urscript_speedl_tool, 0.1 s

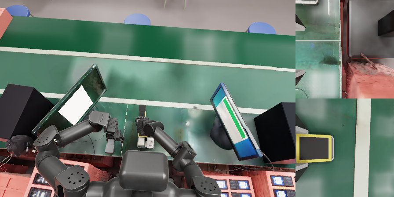R -18 1297 437, 1 87 50, 100 0 -3, 50. L -186 1182 246, -2 99 -17, -100 0 8, 66. Camera 1314, 2 91 42, 100 -2 0

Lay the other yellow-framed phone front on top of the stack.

speedl(in_tool([0.007, 0.001, -0.013, 0.02, 0.01, -0.03]), a=5) # right
rq_move(183) # right
speedl(in_tool([0.000, 0.000, 0.000, 0.00, 0.00, 0.00]), a=5) # left
rq_move(94) # left
